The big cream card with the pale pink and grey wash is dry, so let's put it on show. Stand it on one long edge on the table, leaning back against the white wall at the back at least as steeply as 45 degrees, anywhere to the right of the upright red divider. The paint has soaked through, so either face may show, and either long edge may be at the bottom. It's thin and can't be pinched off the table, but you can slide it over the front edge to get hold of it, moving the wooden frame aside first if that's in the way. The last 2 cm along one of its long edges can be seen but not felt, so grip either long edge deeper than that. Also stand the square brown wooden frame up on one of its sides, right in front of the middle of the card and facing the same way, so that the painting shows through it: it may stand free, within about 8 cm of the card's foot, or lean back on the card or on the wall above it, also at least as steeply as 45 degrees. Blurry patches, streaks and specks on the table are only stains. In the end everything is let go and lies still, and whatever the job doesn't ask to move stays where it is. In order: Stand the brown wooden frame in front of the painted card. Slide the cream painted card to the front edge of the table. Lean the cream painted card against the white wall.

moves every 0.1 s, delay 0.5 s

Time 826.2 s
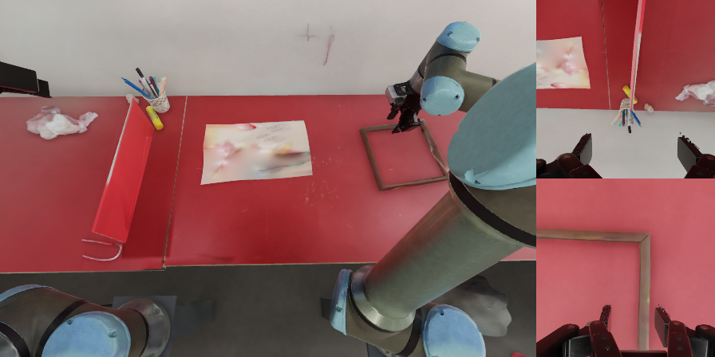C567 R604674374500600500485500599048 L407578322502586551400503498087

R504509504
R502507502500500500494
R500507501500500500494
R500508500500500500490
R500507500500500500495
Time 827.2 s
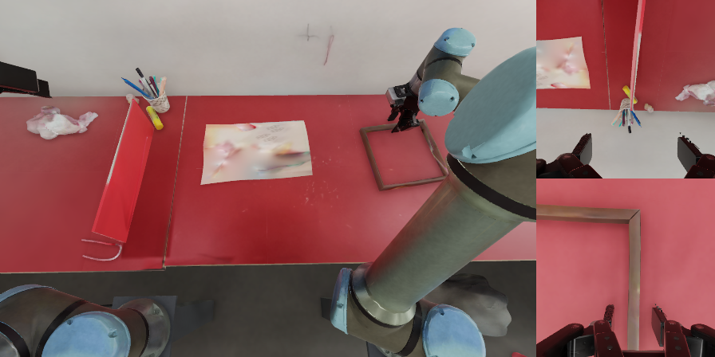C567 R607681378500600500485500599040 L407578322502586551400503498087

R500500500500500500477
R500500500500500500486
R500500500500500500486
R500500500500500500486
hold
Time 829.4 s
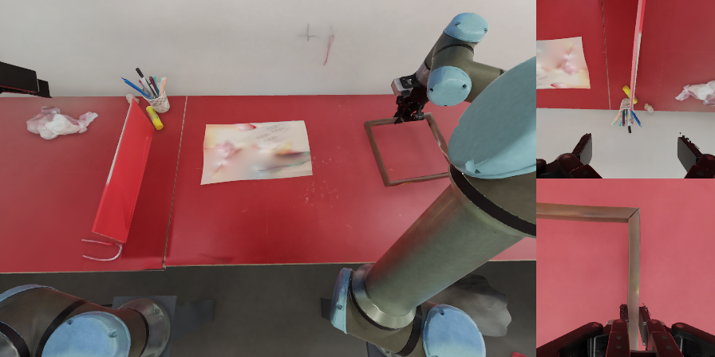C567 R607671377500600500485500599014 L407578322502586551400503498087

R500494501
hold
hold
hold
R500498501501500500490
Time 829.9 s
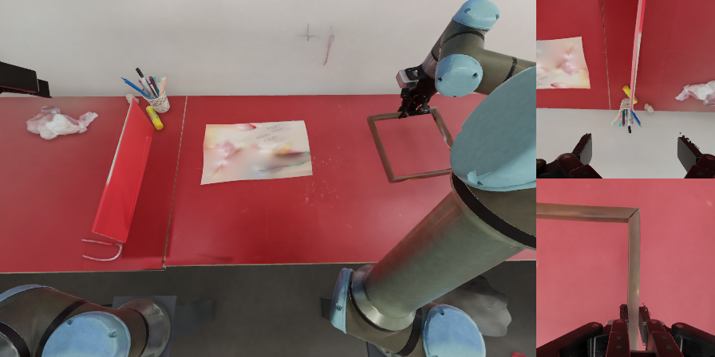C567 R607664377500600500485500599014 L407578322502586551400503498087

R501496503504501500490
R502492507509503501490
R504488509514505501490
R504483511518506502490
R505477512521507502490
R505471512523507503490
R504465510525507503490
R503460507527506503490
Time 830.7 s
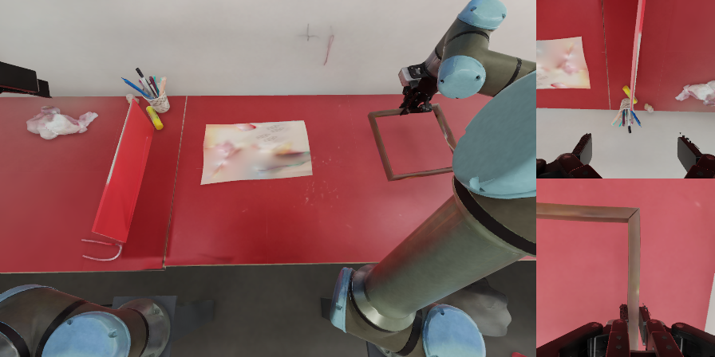C567 R608662379499600507487493599014 L407578322502586551400503498087

R501455503528505502490
R499452498528504501490
R496450493526502501490
R494451489525501500490
R491453486523500499490
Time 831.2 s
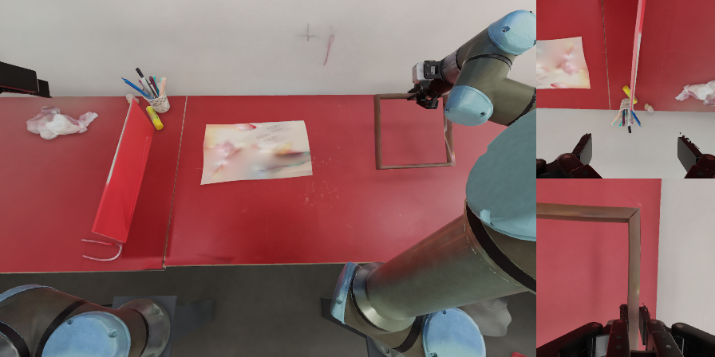C567 R610650384498591541498459591014 L407578322502586551400503498087

R489458484521500499490
R488463483518499499490
R489470484515499499490
R490478487511499498490
R494487491507499499490
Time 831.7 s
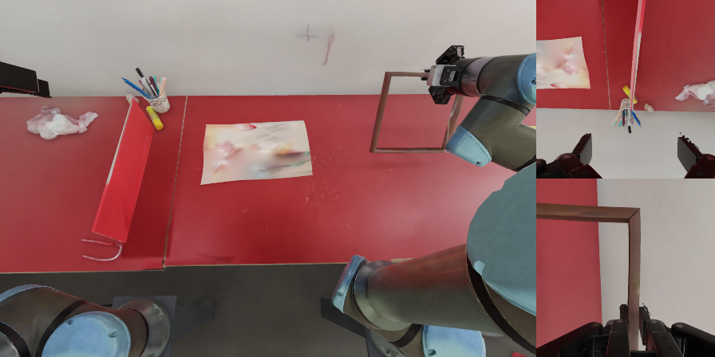C567 R608628383499566575502425566014 L407578322502586551400503498087

R497495496
hold
hold
hold
hold
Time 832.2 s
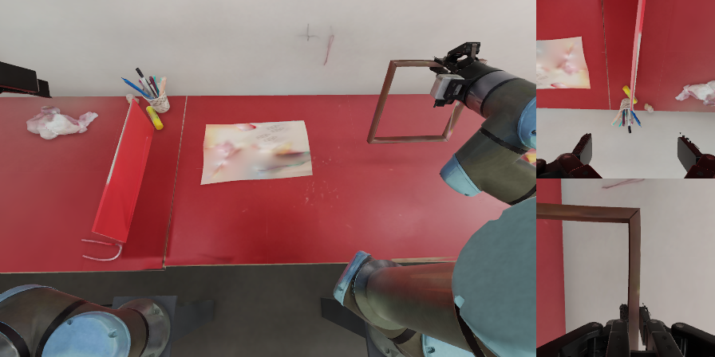C567 R603613376499545589500411545014 L407578322502586551400503498087

L502501504
L508503514499500500500
L518507530497500499500
L529512545495500499500
L540519558494500499500
L550528567493500499500
L559538574493499499500
L567550576492499499500
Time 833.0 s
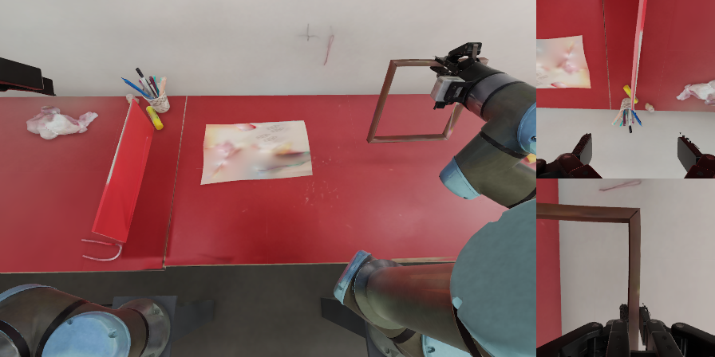C567 R603612375498544590499410544014 L408579325502586551400503498087

L575561576491499500500
L578572572491499500500
L581580564491499501500
L579587555492499501500
L576590545492499502500
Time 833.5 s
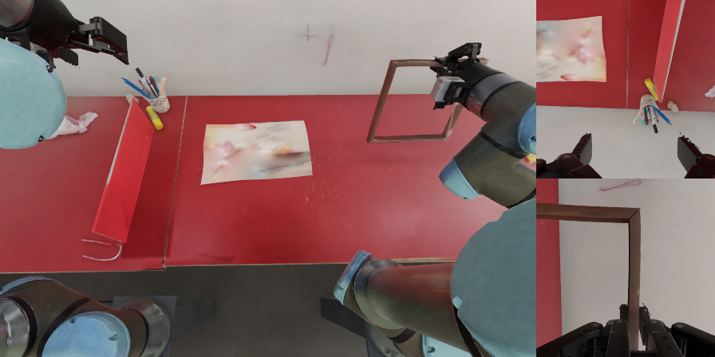C567 R603612375498544590499410544014 L429591353503591541400504497087

L568589535494499502500
L560582525494499502500
L548571517496499501500
L536555511496499501500
L522535505
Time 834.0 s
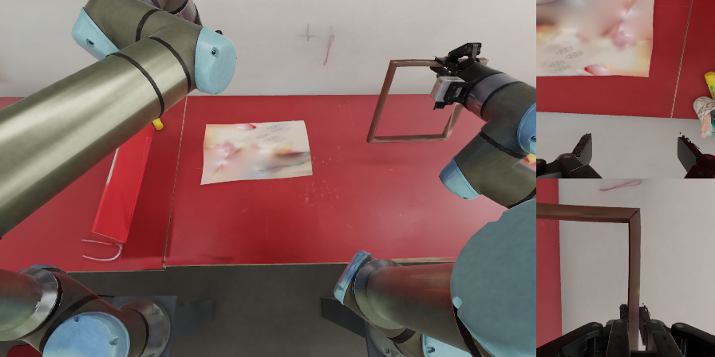C567 R603612375498544590499410544014 L464625383501596529400503495087

L511515503
L503504500
hold
hold
hold
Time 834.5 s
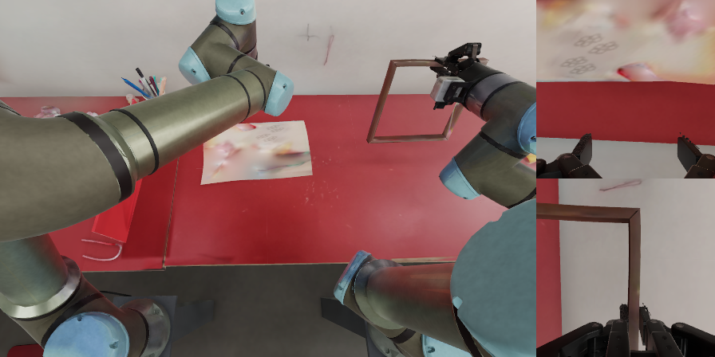C567 R603612375498544590499410544014 L487658393499598521400500494087

hold
L501502501
L503507503503500501500
L505514506506501501500
L506520508510502502500
L506525509512502502500
L507527509514502502500
L506528507515501501500
L505526505516501501500
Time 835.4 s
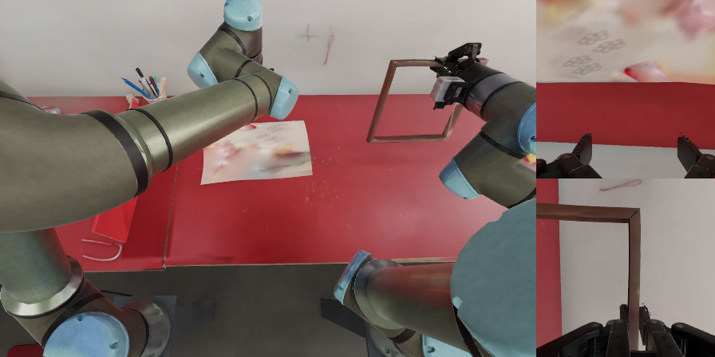C567 R603612375498544590499410544014 L489661394498597523400500494087

L502523501517500501500
L501519499517500501500
L498515496516500501500
L497512494514500500500
L495508492512499500500
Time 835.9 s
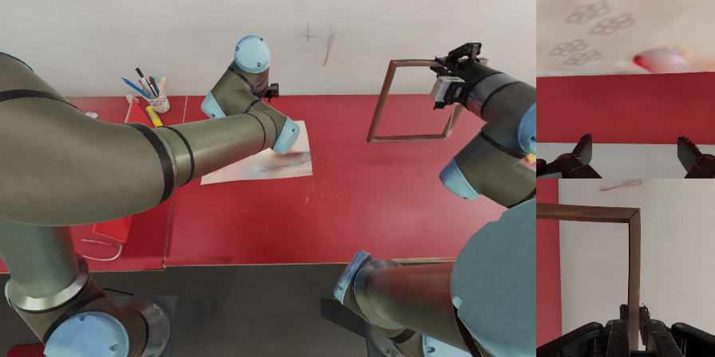C567 R603612375498544590499410544014 L492672398497591542400499496087

L495505492510499500500
L495503494508499500500
L496502496505499500500
L498502498
hold
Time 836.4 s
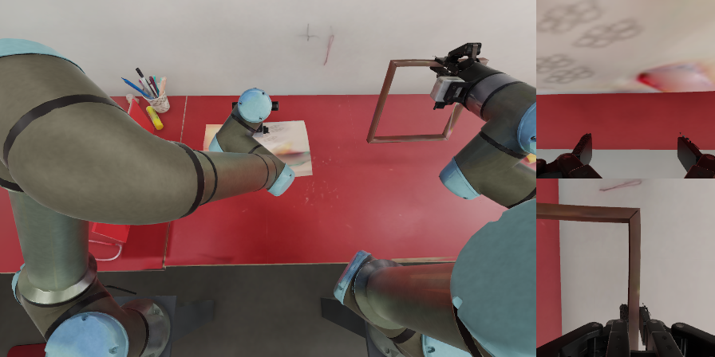C567 R603612375498544590499410544014 L492679396496577563400499496087

hold
hold
hold
L500505497
L500509495
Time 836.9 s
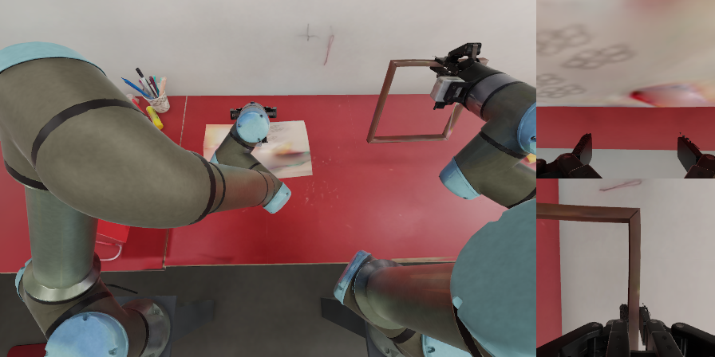C567 R603612375498544590499410544014 L490680394496571570400500494087

L500511492
L500508491
L500506490
L500504490
L501502490
L501501490
L501499490
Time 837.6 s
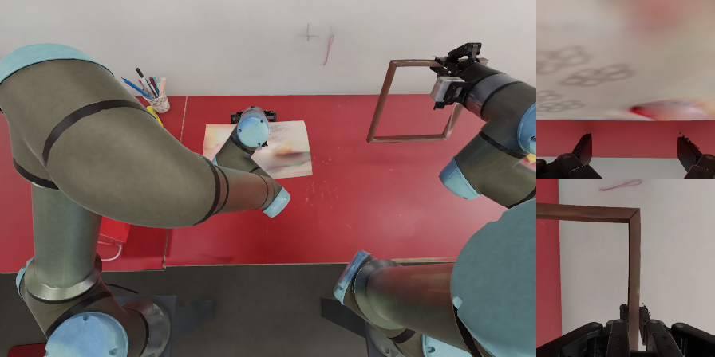C567 R603612375498544590499410544014 L490683392496571570400500494087

L501499491
L501499488
L502499486500501500500
L502499485
L502499486
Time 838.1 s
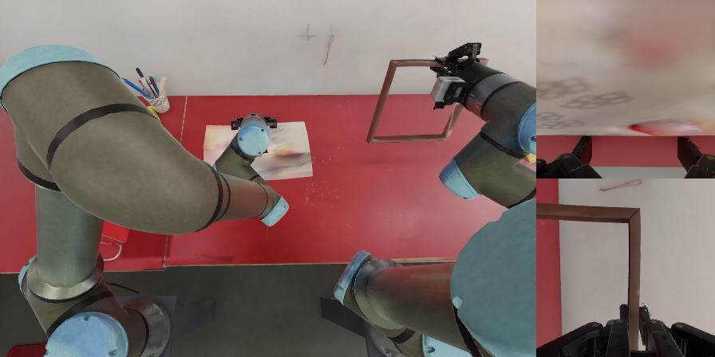C567 R603612375498544590499410544014 L491685388495571570400500494087

L501499486
L501499486
L501499486
L502499485
L502499484
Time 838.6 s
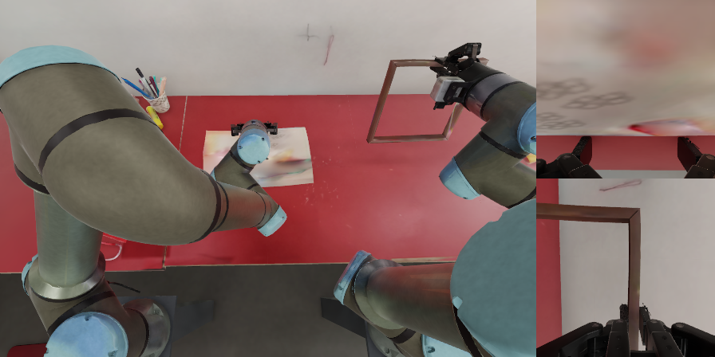C567 R603612375498544590499410544014 L491685382496571570400499495087

L501499486
L501499487500501500500
L501499487
L502499485
L501499485
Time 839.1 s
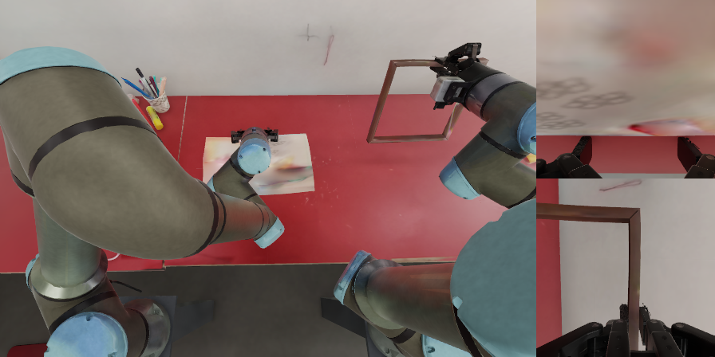C567 R603612375498544590499410544014 L492685375496571570400499495087

L501499485
L501499486
L502499485
L501499484
L501499485
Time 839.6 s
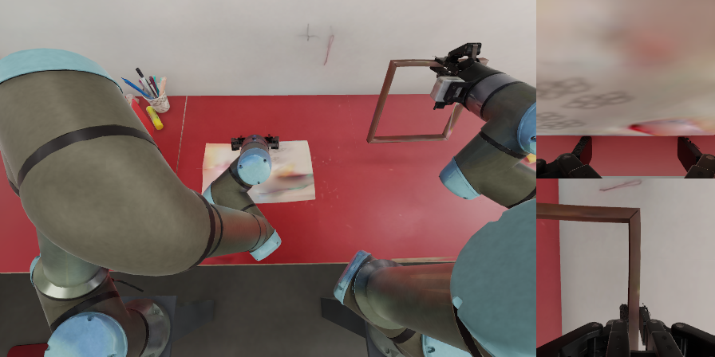C567 R603612375498544590499410544014 L492685369496571570400499496087

L501499486500501500500
L501499487
L501499486
L501499486
L502499485
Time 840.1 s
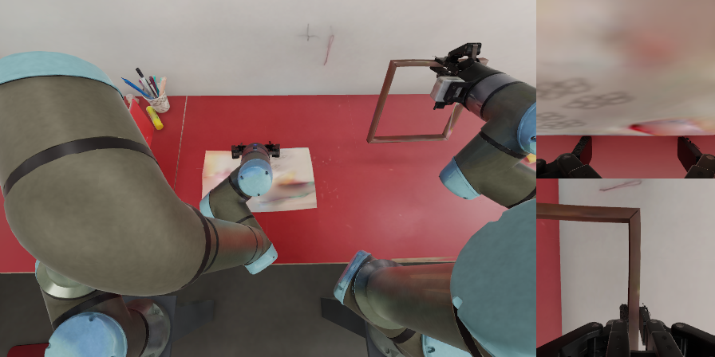C567 R603612375498544590499410544014 L493685362496571570400499496087

L501499484
L501499486
L501499486
L501499487
L501499485500501500500
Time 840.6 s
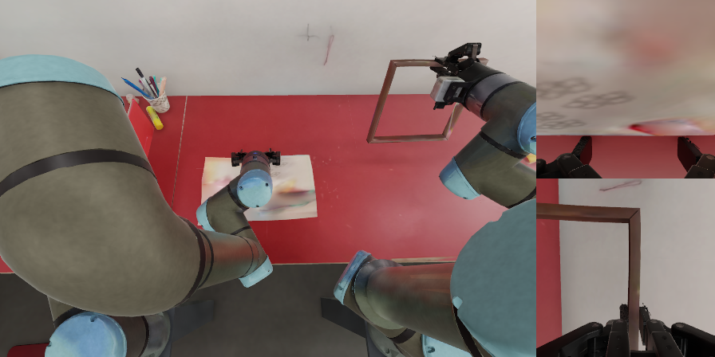C567 R603612375498544590499410544014 L493685356497571570400499496087

L501500486
L501500485
L501500484
L501499485
L501499486
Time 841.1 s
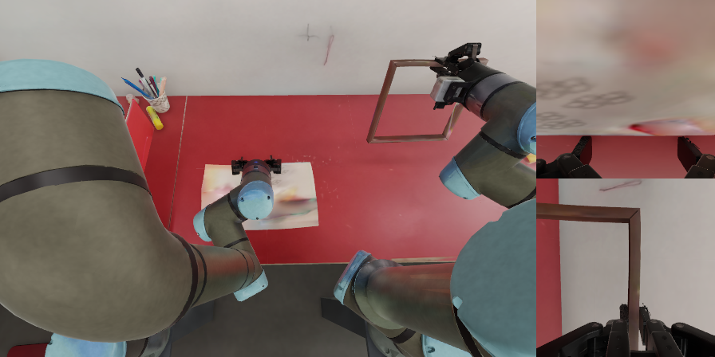C567 R603612375498544590499410544014 L493685349497571570400499496087

L501499487
L501500485
L501500486
L501500485500501499500
L501499484
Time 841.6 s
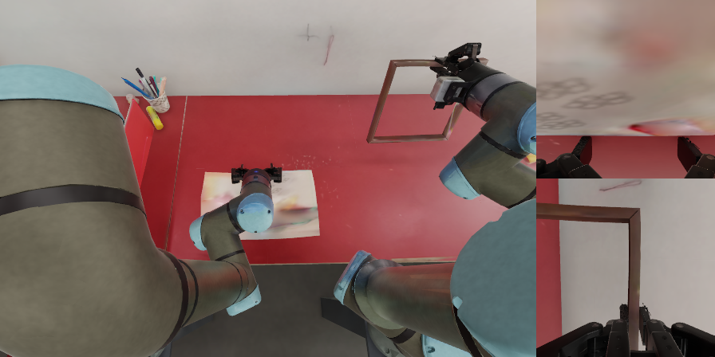C567 R603612375498544590499410544014 L494685342498571570400499497087

L501499485
L501499486
L501500487
L501500485
L501500485
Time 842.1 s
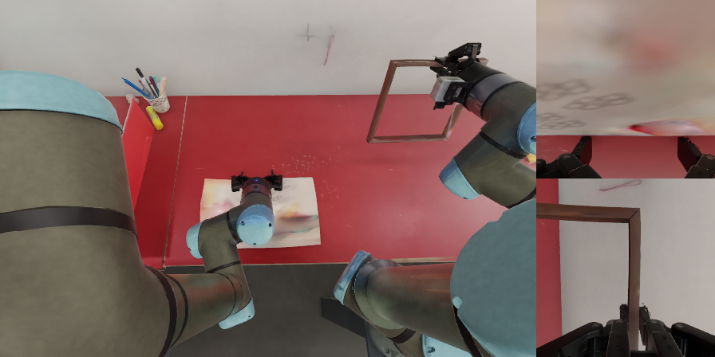C567 R603612375498544590499410544014 L494685336498571571400500498087

L500499485
L501499486
L501499485500501500500
L501500484
L500500485
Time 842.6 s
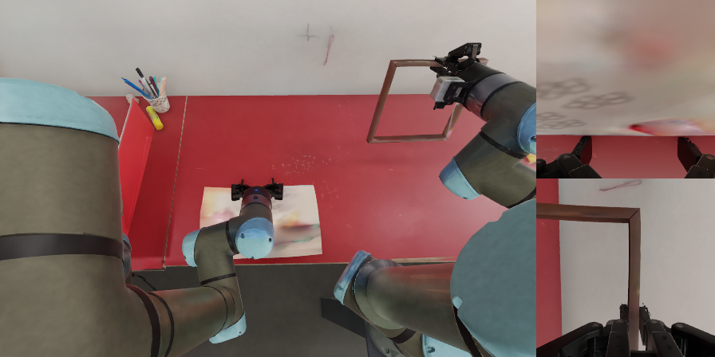C567 R603612375498544590499410544014 L495685329499571571400500498087

L501500486
L501499487
L501499486
L500499486
L500500484
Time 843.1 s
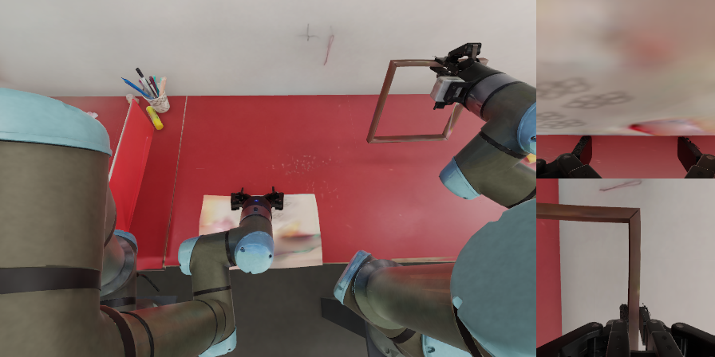C567 R603612375498544590499410544014 L495685323499571571400500499087

L501500484
L501500485
L501500486500501500500
L500500487
L500500491
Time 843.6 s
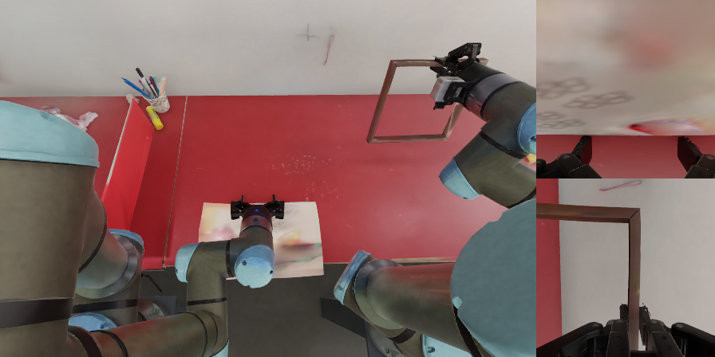C567 R603612375498544590499410544014 L495685316499571571400500499087

L500494496
L500488499
L501485499
L501485498
L501485497
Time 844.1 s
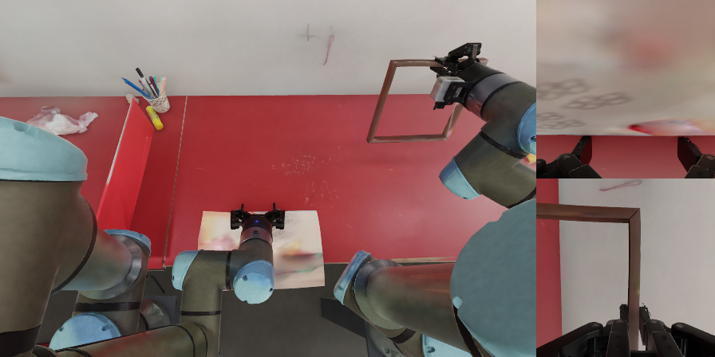C567 R603612375498544590499410544014 L495685310500571571400500500087

L501484497
L501484497
L501488497
L501493498
hold
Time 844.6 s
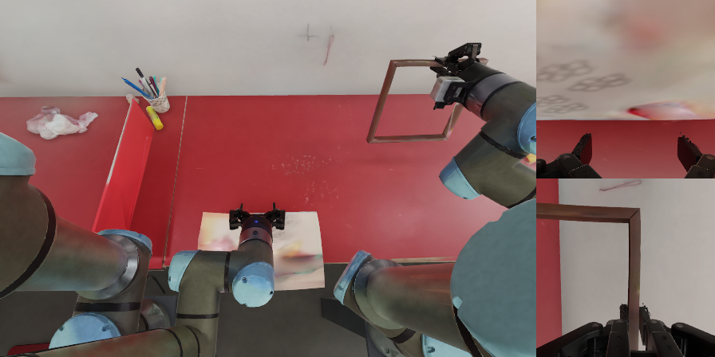C567 R603612375498544590499410544014 L495680309500571571400500500087

hold
hold
hold
L501499494500502504500
L501499488501504508500
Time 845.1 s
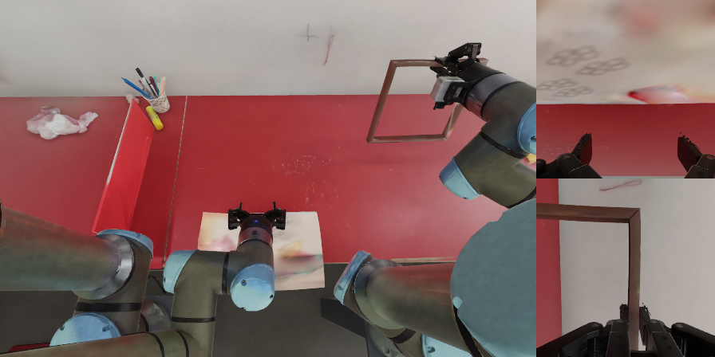C567 R603612375498544590499410544014 L495675308500571571400500500087

L501499489501504507500
L501499489501504507489
L501499488501504508489
L502498484502506511490
L501499486502505509500
L502498486502505509493
L502499485501505509493
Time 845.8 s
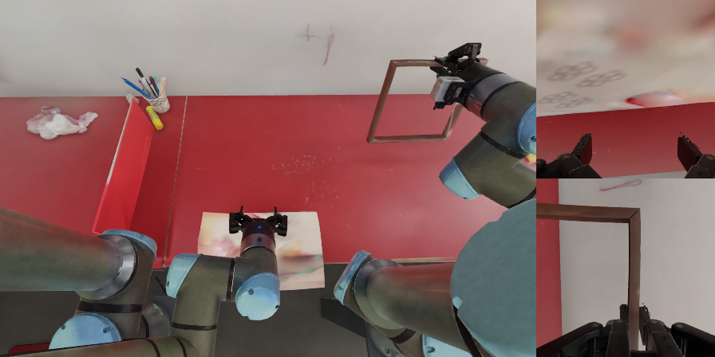C567 R603612375498544590499410544014 L496674305497570571400492504087

L502498483501506511494
L501499485501505509500
L502498485501505509494
L502499485501505509493
L502499483501506511494
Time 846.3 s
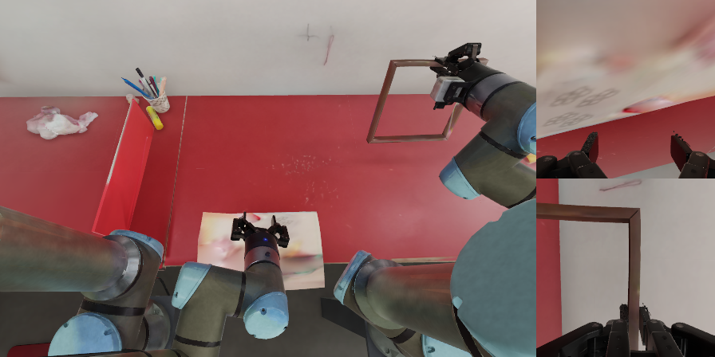C567 R603612375498544590499410544014 L496674299493568573403478511073

L501499485502505510500
L501499485502505510493
L501499485502505510493
L502499484501506511493
L502499485501506509500
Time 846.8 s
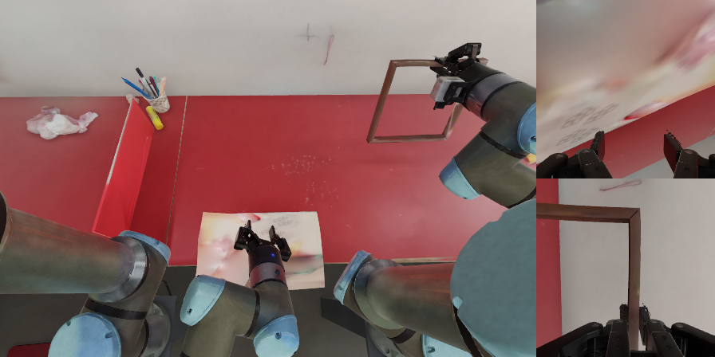C567 R603612375498544590499410544014 L497673291489565575409463518063

L501499485501505509494
L501499485502505510494
L501499484502505511495
L501500485502506510500
L500500485503505509495
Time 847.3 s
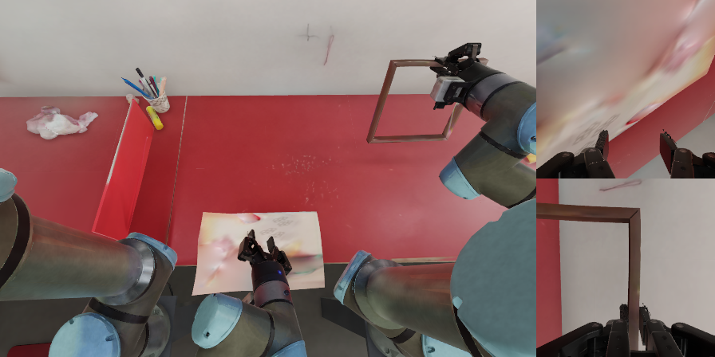C567 R603612375498544590499410544014 L497673285485561578418448525056

L500500485503505509495
L501499484504505510495
L501499485503505509500
L500499485504505509500
L499500484504505509500
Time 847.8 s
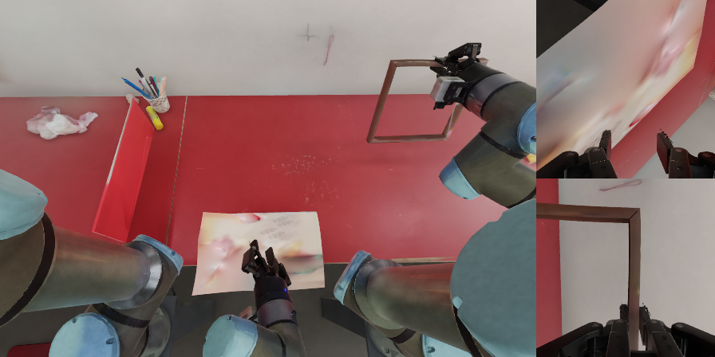C567 R603612375498544590499410544014 L498672278483556581429436529050

L499500483505505510500
L500500485505505509500
L500500485506505509495
L499500485506505509495
L499500484506505509495
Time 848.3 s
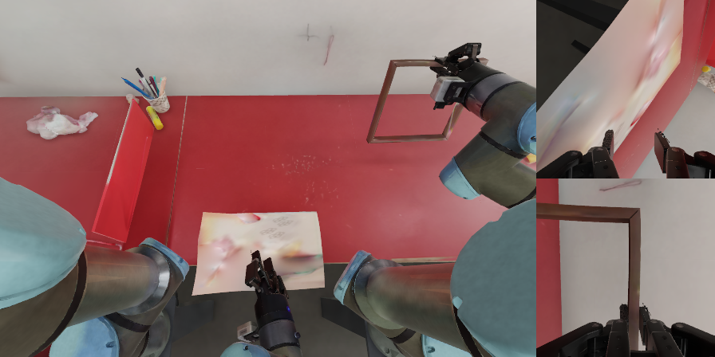C567 R603612375498544590499410544014 L498672271481549585442425531045

L499500486505505508500
L499500485506505508500
L499500485506505508500
L499500484507505509500
L499500486506504508500
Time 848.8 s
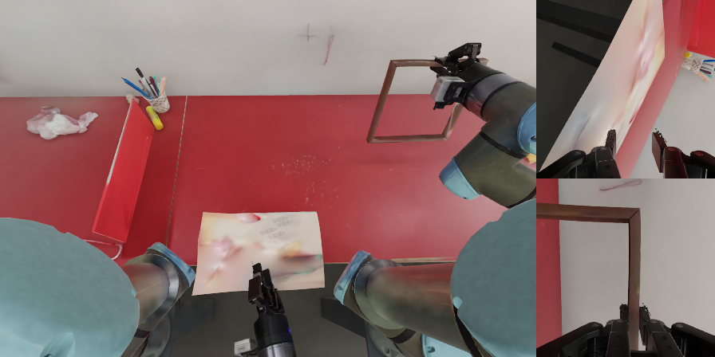C567 R603612375498544590499410544014 L498672264482539590456415528040

L499500485506504508500
L499500485506505508500
L499500483506506509500
L499500485506505509500
L499504489506504508495
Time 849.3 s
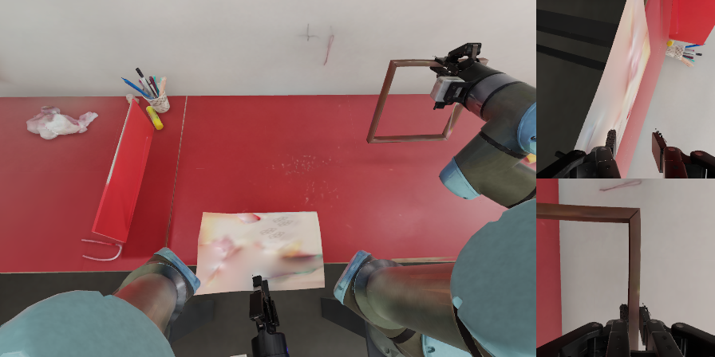C567 R603612375498544590499410544014 L497671257485528595470407522040

L499508492506504507495
L499511494505504506500
L500510494505503505500
L500509495504503505500
L500507496504502504500
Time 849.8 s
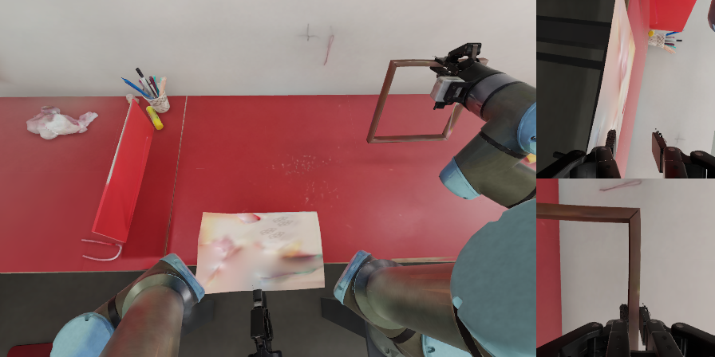C567 R603612375498544590499410544014 L497671250489517598483403515040

L500507498503502503500
L500507499503501502500
L500507500502502502500
L500507500
L500506500501501501500
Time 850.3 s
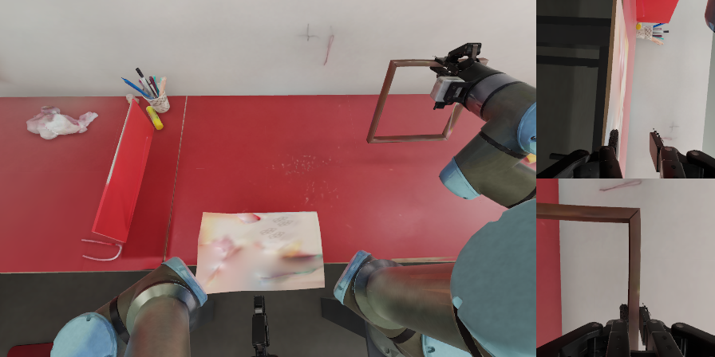C567 R603612375498544590499410544014 L497675248493509599493401508035

L500506500502501501500
L500505500
L500505500502501501500
L501504500
L501504500
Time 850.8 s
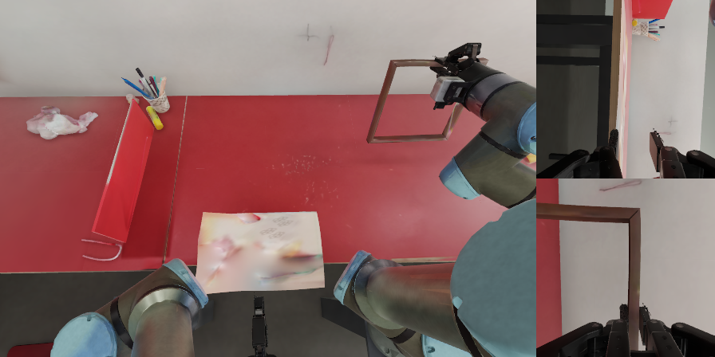C567 R603612375498544590499410544014 L497678247495505600496400505035

L501503500501501501500
L500503500
L500503500
L500503500
L500503500501501501500
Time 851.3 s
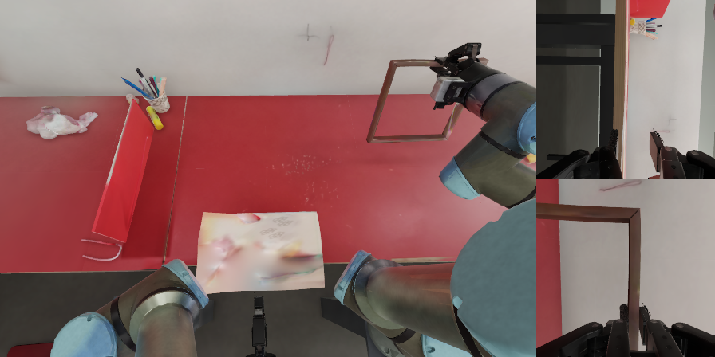C567 R603612375498544590499410544014 L497680247496503600497400503035

L500503500
L500503500
L501503500
L501503500501501501500
L501504500
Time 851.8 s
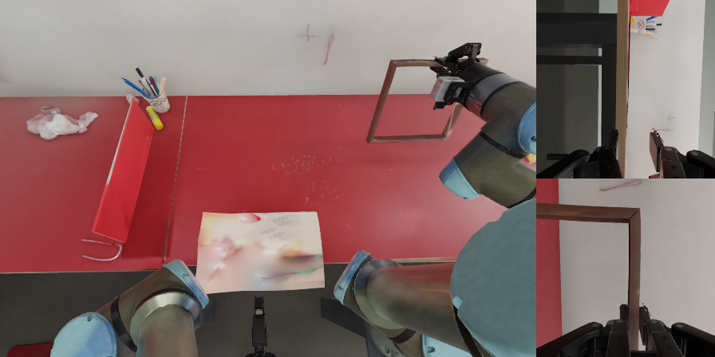C567 R603612375498544590499410544014 L497682247496502600498400502035

L500503500
hold
hold
hold
hold
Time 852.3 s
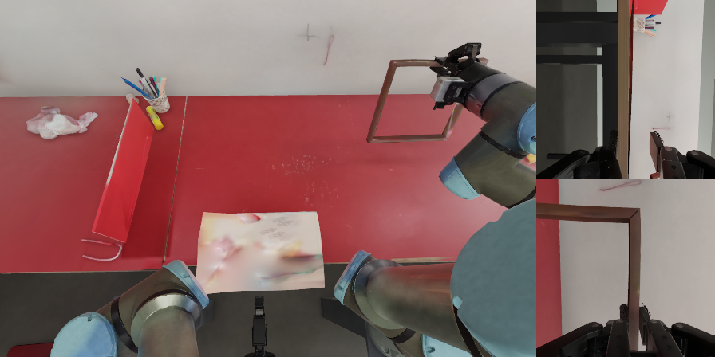C567 R603612375498544590499410544014 L497683247497501600500400501035

L500500506
L500500512
L499500518
L500500514
L500499514500500500494
L500499514500500500494
L499499517500500500495
L499500515
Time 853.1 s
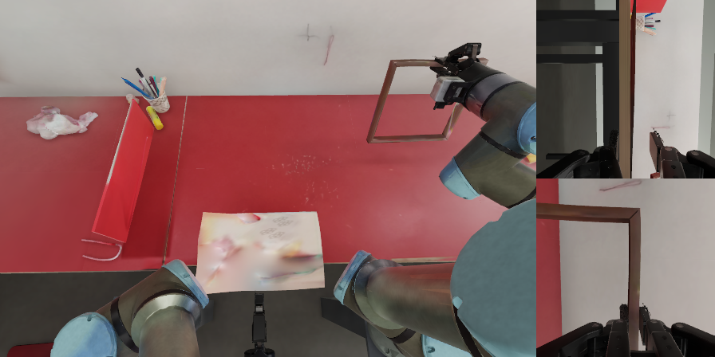C567 R603612375498544590499410544014 L497684250498500600500400500035

L500500513
L500500509
L500500508
L500499508
L500499507
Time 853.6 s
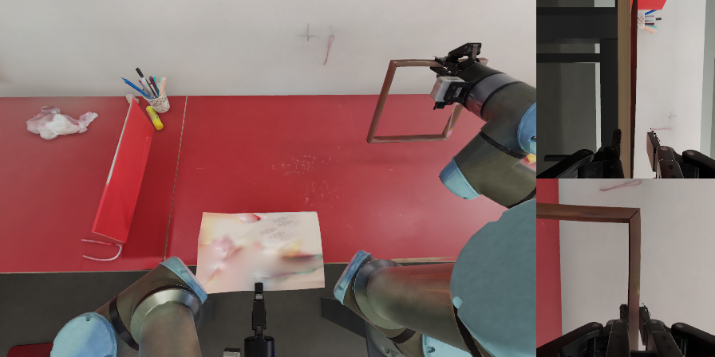C567 R603612375498544590499410544014 L497683256498500600500400500029

L500499505500500500495
L500500504500500500495
L500500504500500500492
L500500504
L499500502500500500475
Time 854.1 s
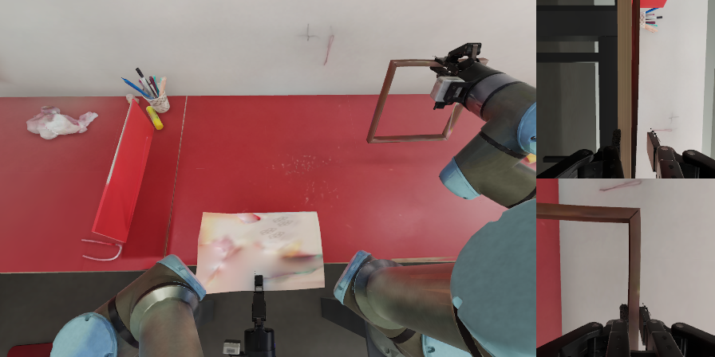C567 R603612375498544590499410544014 L496684260498500600500400500030

L499500501500500500478
L499500500500500500480
hold
hold
hold
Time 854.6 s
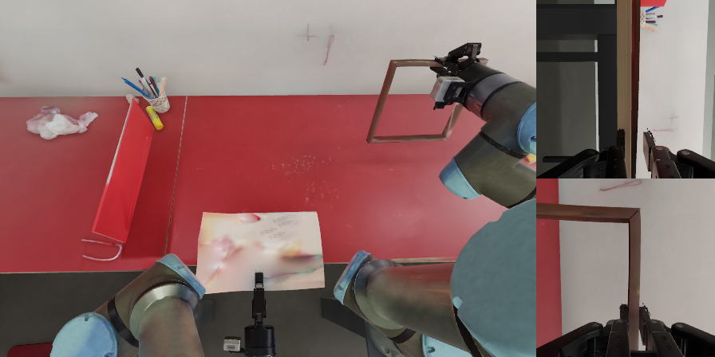C567 R603612375498544590499410544014 L497684262498500600500400500021

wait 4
L500494501
L500489503
L501484504
L501484504
L501487502
L500493501
L500498501
